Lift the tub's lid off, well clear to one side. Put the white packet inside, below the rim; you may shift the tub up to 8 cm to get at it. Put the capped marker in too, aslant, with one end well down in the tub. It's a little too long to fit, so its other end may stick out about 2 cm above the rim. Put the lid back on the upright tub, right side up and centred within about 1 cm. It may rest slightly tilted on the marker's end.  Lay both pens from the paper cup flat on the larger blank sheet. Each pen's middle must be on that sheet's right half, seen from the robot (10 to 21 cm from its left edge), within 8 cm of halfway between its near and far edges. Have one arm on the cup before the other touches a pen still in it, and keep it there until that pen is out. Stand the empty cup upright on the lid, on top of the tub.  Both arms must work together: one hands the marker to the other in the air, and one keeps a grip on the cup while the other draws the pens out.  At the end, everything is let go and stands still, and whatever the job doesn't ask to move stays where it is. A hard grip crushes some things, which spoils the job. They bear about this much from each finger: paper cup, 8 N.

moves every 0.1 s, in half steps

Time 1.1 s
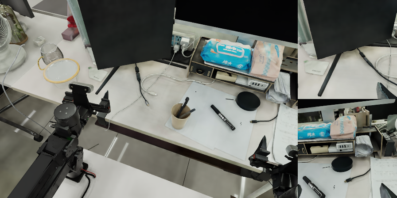C551 R596635320528507596595509471088 L454642375526507596596504474088

L484502509494494485460
L468506517487490473460
L461504522485488463463
L465496520488488460482
L465494520490488459493
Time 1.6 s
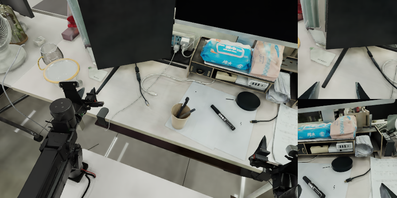C551 R596635320528507596595509471088 L445645379517514597597481486039

L461496522490488459500
L461498522490488459500
L461498522493486460500
L461500520493486460500
L457500522494486459500
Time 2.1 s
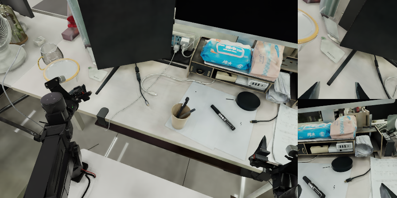C551 R596635320528507596595509471088 L435647384509521597587451502039

L457502522494486459500
L456502520497486460500
L456504520499486460500
L454504520499486460500
L454506519501488461500
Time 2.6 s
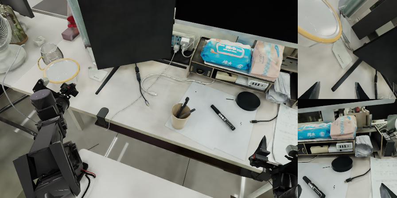C551 R596635320528507596595509471088 L424651388504526597565426517039

L454506519503488460500
L455506518503488460500
L454506519503488460500
L453508517503490460500
L452510515505490459500
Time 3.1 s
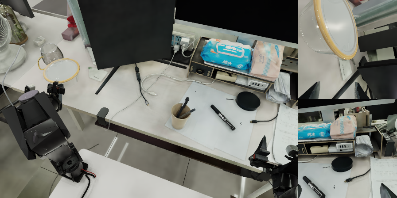C551 R596635320528507596595509471088 L412656391501527596534409525039

L472500511506494476500
L476498510506496478500
L474502510504496477500
L471506509503496475500
L483500507503498486500
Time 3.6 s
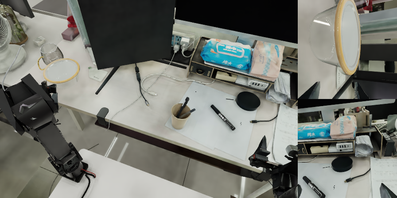C551 R596635320528507596595509471088 L405658393501525597515404525039

L487500505504498488500
L487500505504498488500
L484502504503498486500
L487500505504500488500
L489500504502500488500
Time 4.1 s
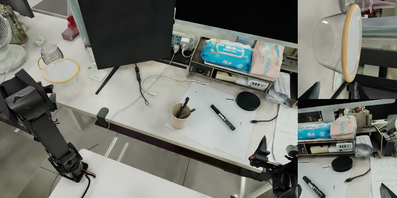C551 R596635320528507596595509471088 L401659394501525597505403524039

L489500504502500488500
L491500504503500490500
L494500502501500493500
L498496501
L500496500
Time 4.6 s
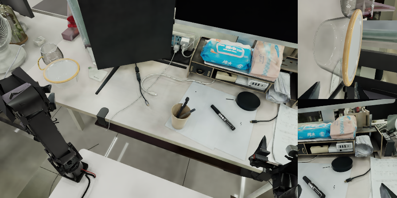C551 R596635320528507596595509471088 L399659395501524597499403524039

hold
hold
hold
hold
L503498518509500501500
L504500531513500501500
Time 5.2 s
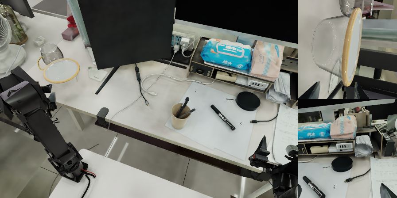C551 R596635320528507596595509471088 L400660396503522598498402522039

L503498535516498502500
L497494525514498503500
L496494521510498503500
L497496519
L499500518
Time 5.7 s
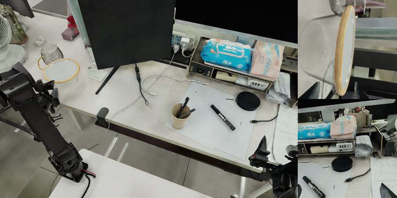C551 R596635320528507596595509471088 L401659402503515599500401515039

L498502516
L498502516502496499500
L498502516
L496502512
L496500506
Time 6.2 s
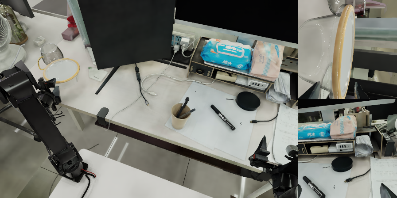C551 R596635320528507596595509471088 L401660405503514599499401514039

hold
hold
hold
L498500501501498502461
L498500501500498500461
L500502500500500500475
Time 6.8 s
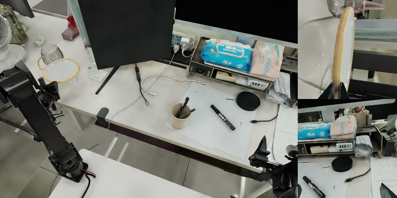C551 R596635320528507596595509471088 L401660405502513599499401513006

L500502500500500500494
L500502500500500500495
L500502500500500500495
L500476500
L500450500
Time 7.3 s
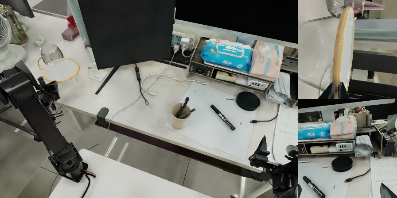C551 R596635320528507596595509471088 L401657405502513599499401513006

L500434500
L499438498
L499466498
L500488500
hold
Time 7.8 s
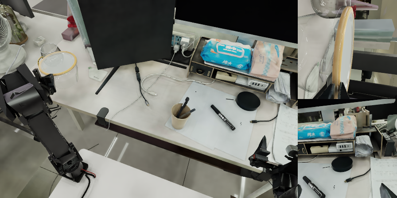C551 R596635320528507596595509471088 L401648405501514599499401514006

L498494501
L498492501
L498492501
L501494502
hold
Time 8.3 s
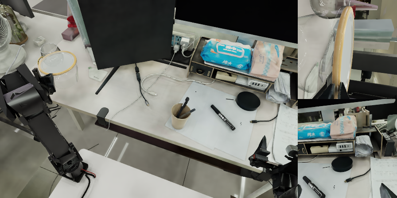C551 R596635320528507596595509471088 L400648405502514599499401514006

hold
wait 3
L472502490500494500495
L444506479500490500495
L429508473500488500495
L432506471501490502495
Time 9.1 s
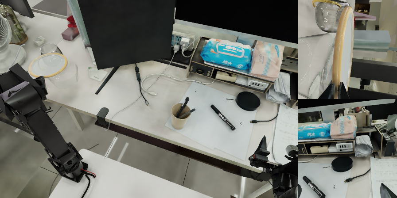C551 R596635320528507596595509471088 L390648401495513599498401513006

L433504468501492502495
L435504466501492502495
L435506466500492500495
L435510468500494500495
L436518474500494500495
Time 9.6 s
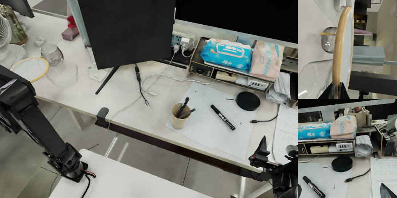C551 R596635320528507596595509471088 L373649394487512598498401512006

L435526479499496498495
L438534490500496500495
L441540498501496502495
L451550513501496502495
L457554522
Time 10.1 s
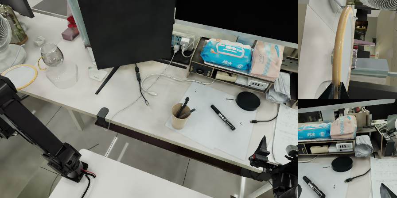C551 R596635320528507596595509471088 L359659393484512598497401512006

L463558530500496500495
L469554530
L478538522500494500495
L486532514
L490530513
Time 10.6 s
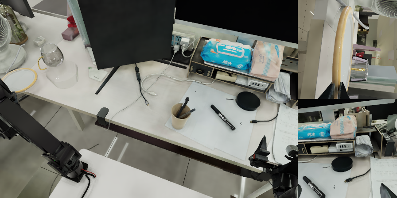C551 R596635320528507596595509471088 L354669398482512598497401512006

L492534512
L493526509
L497520503
L498518501
L500520500
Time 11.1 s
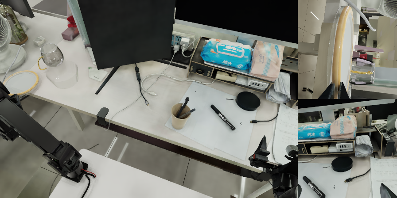C551 R596635320528507596595509471088 L353674399482512598497401512006

L500520500
L500518500
L498516501
L501512502
L500508500
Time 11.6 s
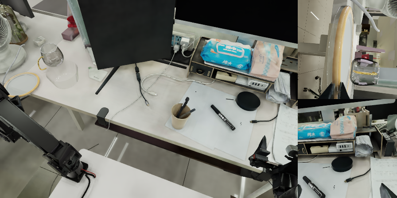C551 R596635320528507596595509471088 L353677399482512598497401512006

hold
hold
hold
hold
hold
hold
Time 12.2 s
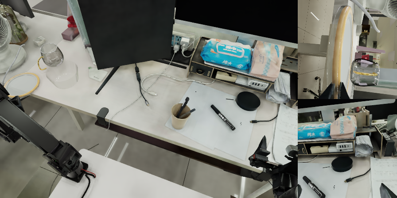C551 R596635320528507596595509471088 L352677399481512597497401512006

hold
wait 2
L503500501500500500523
L503500501500500500523
L500500500500500500517
hold
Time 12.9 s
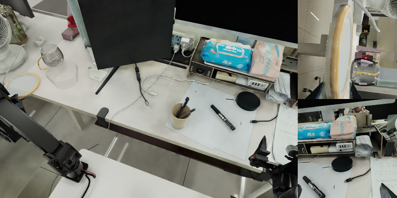C551 R596635320528507596595509471088 L353677400481512597497401512027

hold
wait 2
L507498474497500499500
L517496450493502499500
L530484462479506502500
L543476489468512502500
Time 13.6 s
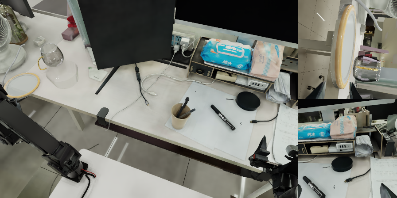C551 R596635320528507596595509471088 L356675393482520596496402520027

L551476508460514503500
L552486507456514498500
L550486506456512498500
L549480509456512498500
L546474514456514498500
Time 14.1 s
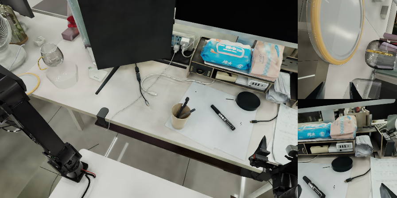C551 R596635320528507596595509471088 L366668397491549587500413549027

L545472516456514498500
L546470518456514498500
L547468520455514501500
L546468523455516501500
L544468523457516500500
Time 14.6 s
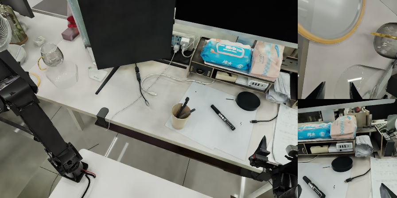C551 R596635320528507596595509471088 L375659405499573568509433573027

L544474523457516500500
L546480523455514501500
L548486522456516503500
L548488522456516503500
L548494517456516503500
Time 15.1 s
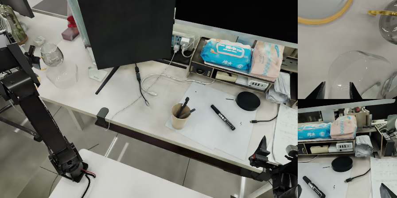C551 R596635320528507596595509471088 L384653414503591542521458588027

L550498517457516504500
L548504511458514504500
L541508505463512504500
L532508500469508504500
L519504494479504502500
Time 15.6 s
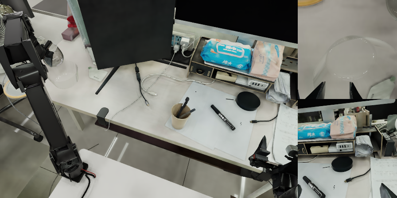C551 R596635320528507596595509471088 L393654419503598519532481593027

L516502496483502500500
L514502497484502502500
L519504499484504502500
L520504496484504502500
L516502496484504502500
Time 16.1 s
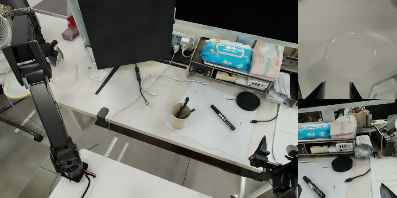C551 R596635320528507596595509471088 L396655421501600509536491593027

L516502496484504502500
L515502494486504501500
L509502490489502500500
L504500490494500500500
L501498491
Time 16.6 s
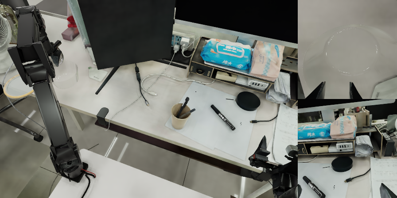C551 R596635320528507596595509471088 L398656421501600504538496592027

L501498491
L501498491
L501498491
L501498493
L502498495
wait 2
